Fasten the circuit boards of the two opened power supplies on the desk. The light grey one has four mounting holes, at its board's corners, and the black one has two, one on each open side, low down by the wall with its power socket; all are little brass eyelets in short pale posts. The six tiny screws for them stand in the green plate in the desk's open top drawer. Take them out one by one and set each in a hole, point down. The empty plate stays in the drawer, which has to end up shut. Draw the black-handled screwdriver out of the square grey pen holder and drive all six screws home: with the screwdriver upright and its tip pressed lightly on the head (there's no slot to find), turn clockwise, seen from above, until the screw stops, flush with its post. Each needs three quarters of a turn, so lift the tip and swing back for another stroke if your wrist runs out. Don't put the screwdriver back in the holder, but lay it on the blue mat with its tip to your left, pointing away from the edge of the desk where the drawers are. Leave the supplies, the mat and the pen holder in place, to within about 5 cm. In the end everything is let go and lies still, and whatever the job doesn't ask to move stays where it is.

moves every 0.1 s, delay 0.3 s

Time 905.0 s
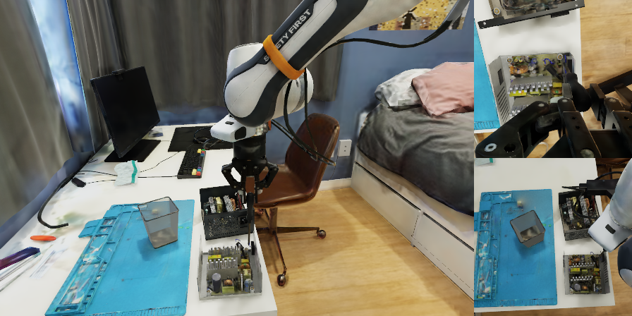C524 R506590388501600499600499501020e580465318

R494507504
R494507504
R495506504
R495506504
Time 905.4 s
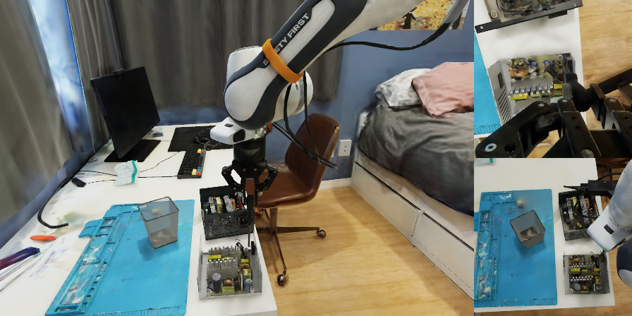C524 R506591388501600499600499497020e580465319

R495506503
R496504502
R497502502
R498500501
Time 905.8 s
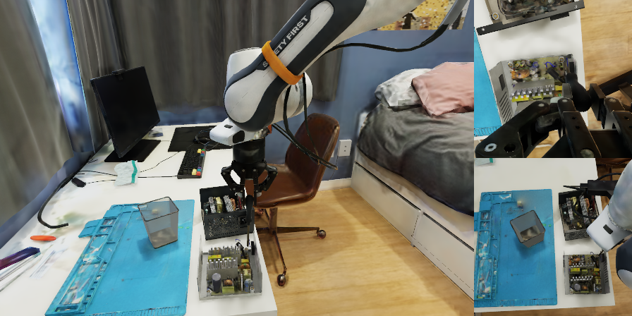C524 R505591389501600499600499497020e579465319

R499498501
R499498501
R499498501
hold
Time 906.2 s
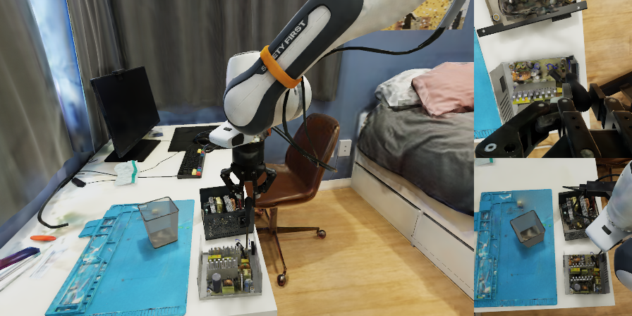C524 R505593389500600500600500497020e579466320

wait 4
R501501499500502500490
R501502499
R501502499
R501502499
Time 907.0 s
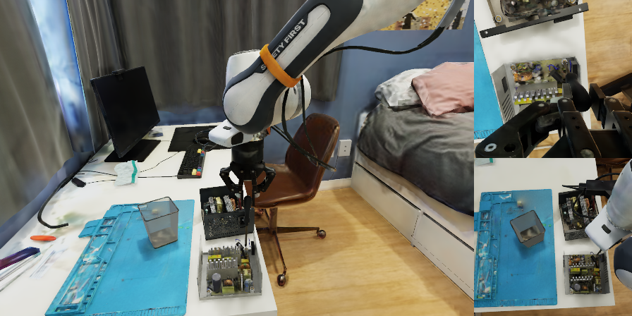C524 R504592390500600500600500497020e579466320

hold
hold
hold
hold
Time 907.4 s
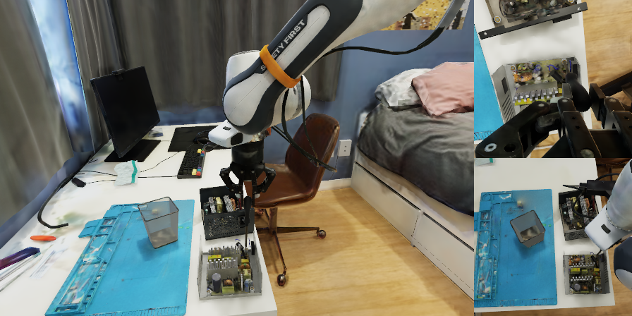C524 R504593390500600500600500495020e578466320

R501501499500502500490
R501502499500503500490
R501502499
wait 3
R501502500500501500490
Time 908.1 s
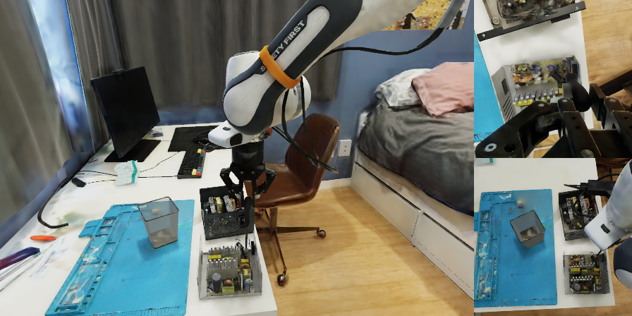C524 R504593389500600500600500493020e578466320

R501502499500503500490
R501502499
R501502499
R501502500
R501502500
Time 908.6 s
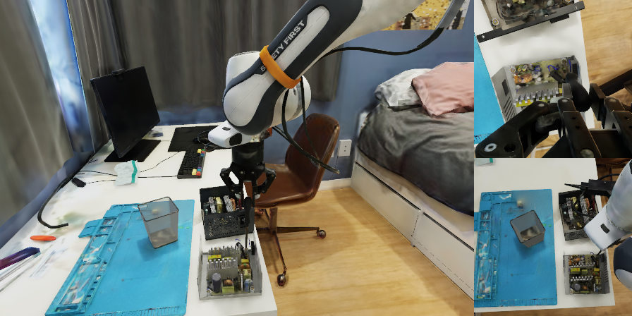C524 R504593389500600500600500491020e578466320

R501502500
R500502500
R500502499
hold
R501502499500503500490
R501502499500506500490
R501502498500512500490
R502502497500517500490
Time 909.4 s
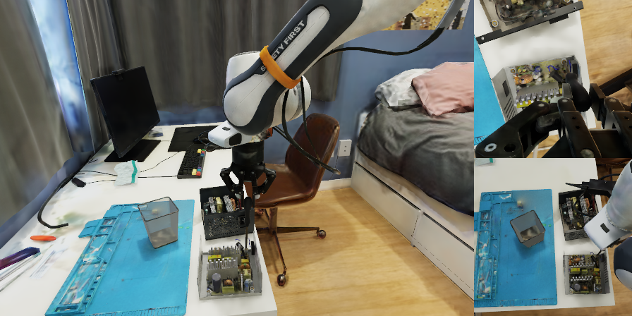C524 R504593390500600500599500489020e578466320

R502502497500521500490
R503502496500524500490
R503502496499526500490
R503502495499527499490
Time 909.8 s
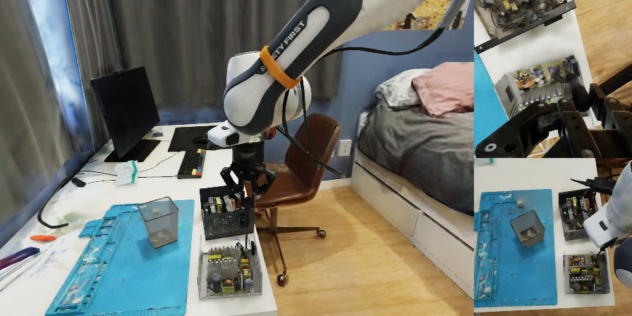C524 R504593389500600500597500476020e578466320

R503502495499527499490
R503502495499528499490
R503502495499528499490
R503502495499528499490
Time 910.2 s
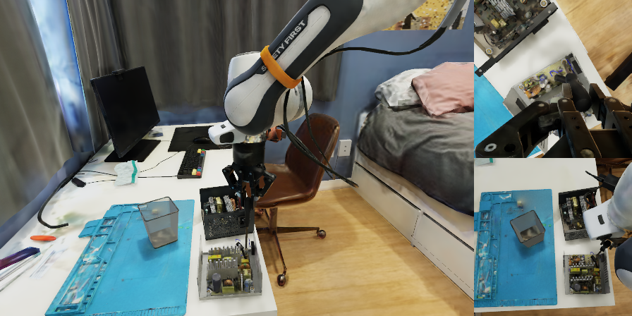C524 R505593389499600499589500454020e579466319

R503502495499527499490
R503502495499527499490
R503502496499523499490
R503502496499519499490
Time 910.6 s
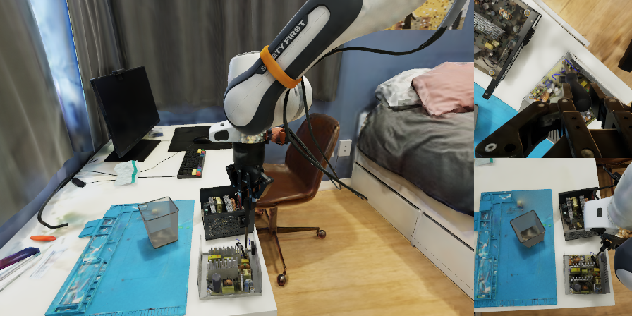C524 R504593389499600499569500428020e578466319

R503502496499512499490
R503502496500507499490
R503502496
R503502496
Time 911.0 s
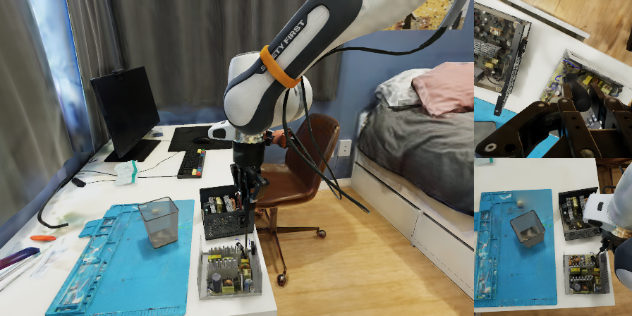C524 R504593388499600499551499414020e578466319

R503502497
R503502497
R503502497
R503502497
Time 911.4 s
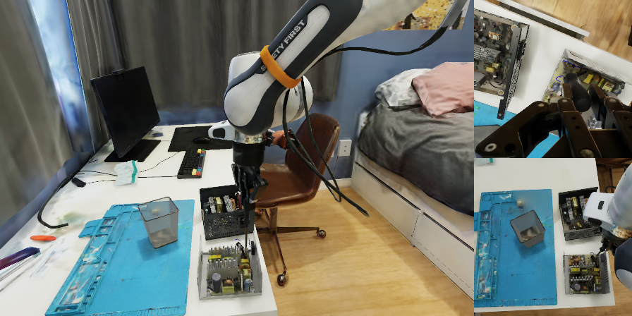C524 R504593388499600499547499412020e578466319

R503502497500504499490
R503502496499509499490
R503502496499517499490
R503502496499523499490
R502503496499530499490
R502503496499535499490
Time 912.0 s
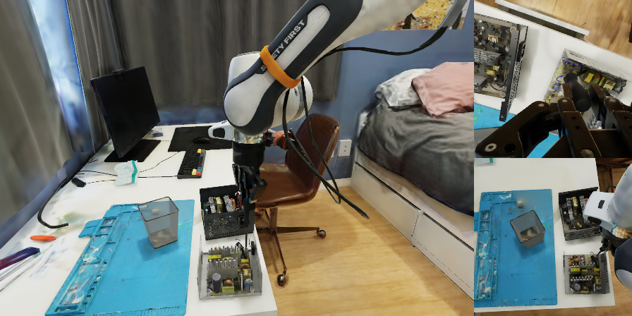C524 R504593388499600499543499410020e578466319

R502503496499538499490
R502503496499539499490
R502503496499539499490
R502502496499539499490
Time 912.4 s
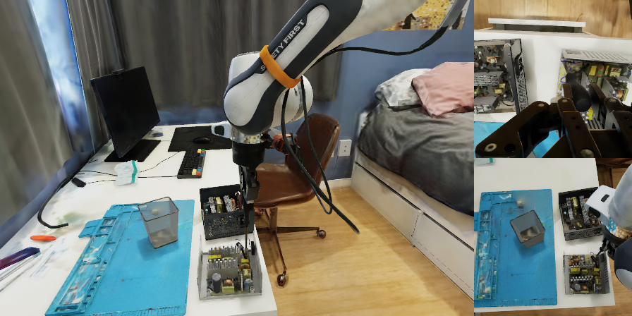C524 R504593388499600498511498401020e578466319

R502503496499539499490
R502503496499539499490
R501503497499539499490
R501503497499539499490
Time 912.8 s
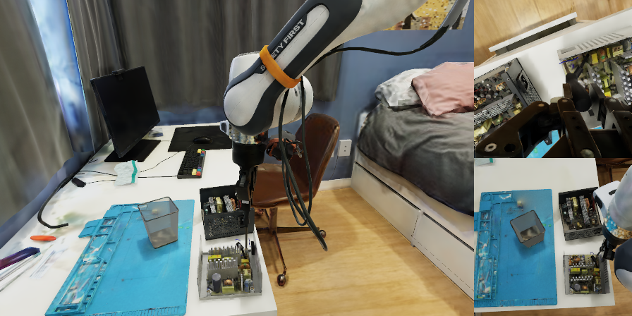C524 R504593388498600498470498405020e578466319

R501503497499539499490
R501503497499539499490
R501503497499540499490
R502503497499540499490
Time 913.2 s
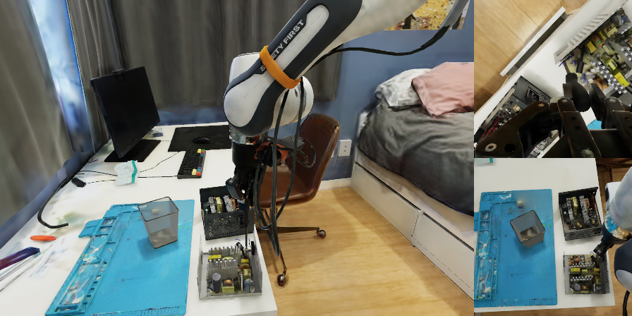C524 R503593388498600498434497425020e578466318

R502503497499533499490
R502502497499527499490
R502502497499517499490
R503502497499509499490
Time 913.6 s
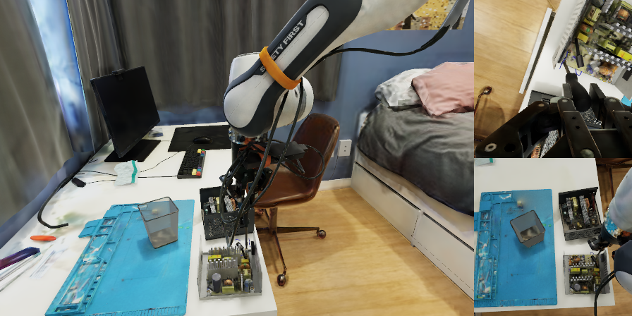C524 R503593388497600499410497457020e578466318

R503502497499504499490
R503502497
R503502497
R503503497
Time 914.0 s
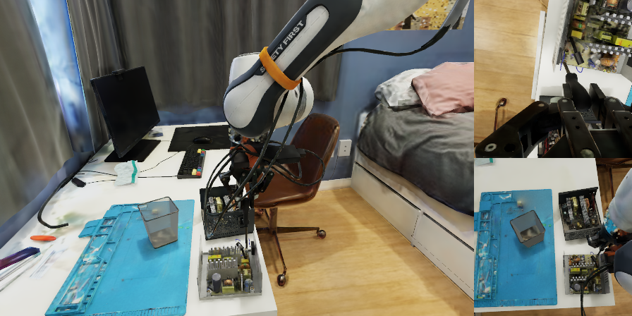C524 R503593388497600499403497474020e578466318

R503502497
R503502497
R502502497499504499490
R502502497499509499490
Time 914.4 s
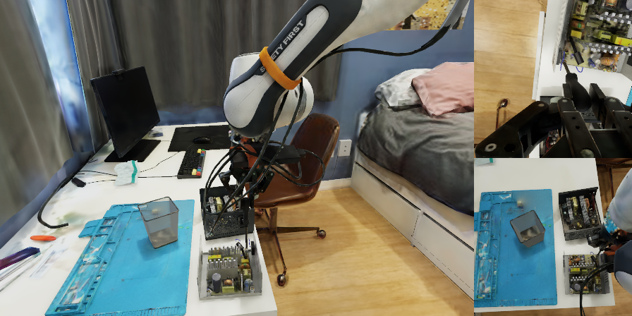C524 R503593388497600499403497476020e578466318

R502503497499518499490
R502503497499524499490
R502503498499531499490
R502503498499535499490
R502503498499537499490
